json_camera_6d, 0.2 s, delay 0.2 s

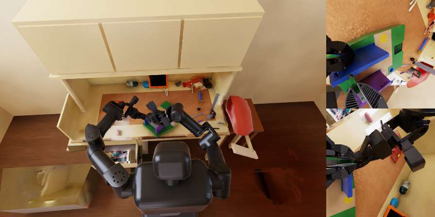R -112 57 1299, -53 -1 85, 68 -61 41, 9. L -126 75 1381, 77 34 54, 33 50 -80, 0. Camera 1249, -1 -55 -83
{"right": {"position": [-0.112, 0.057, 1.299], "rotation": [-0.512, -0.794, -0.328, 0.679, -0.608, 0.413], "gripper": 0.009}, "left": {"position": [-0.126, 0.075, 1.381], "rotation": [0.539, -0.796, -0.275, 0.334, 0.502, -0.798], "gripper": 0.000}}

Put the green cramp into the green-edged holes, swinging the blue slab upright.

{"right": {"position": [-0.111, 0.059, 1.302], "rotation": [-0.519, -0.789, -0.328, 0.677, -0.614, 0.406], "gripper": 0.000}, "left": {"position": [-0.126, 0.075, 1.380], "rotation": [0.539, -0.796, -0.276, 0.334, 0.503, -0.797], "gripper": 0.001}}
